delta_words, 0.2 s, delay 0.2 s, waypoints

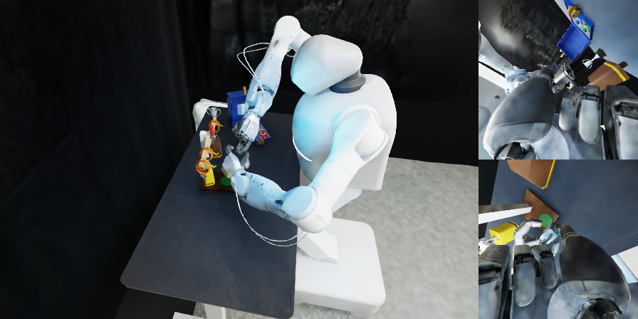R 3 794 960, -52 85 8, 28 9 96, 35, tips -55 -71 199, -52 -114 199, -27 -76 98, -7 -80 92, 11 -87 83. L 0 812 948, 27 27 93, -96 -3 29, 45, tips -52 70 199, -52 126 199, -22 76 100, -3 78 94, 16 85 83. Camera 973, 0 67 74, 100 0 0

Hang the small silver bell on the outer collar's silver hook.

R right 0 tipaway 0 close 35i500500500 L right 2 down 2 away 6 tipaway 0 open 1l500500500
